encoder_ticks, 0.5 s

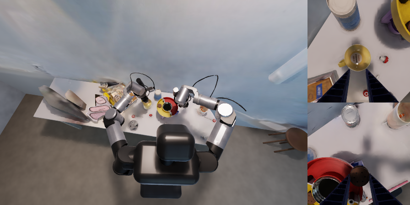R joints -103 -55 89 -94 -90 77 14, 437 -160 229, 21 -16 -96, -63 -77 0, 38. L joints -73 44 -51 -64 78 78 117, 513 146 168, 14 -25 -96, -87 -50 0, 33. Camera -1 53 1270, 40 2 -92, 2 -100 -1
874,1428,3061,975,1024,2926,2210,38,1216,2545,1469,1319,2939,2936,3376,33

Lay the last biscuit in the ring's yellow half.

855,1612,3011,966,1049,2978,2347,0,1216,2545,1469,1319,2939,2936,3376,34
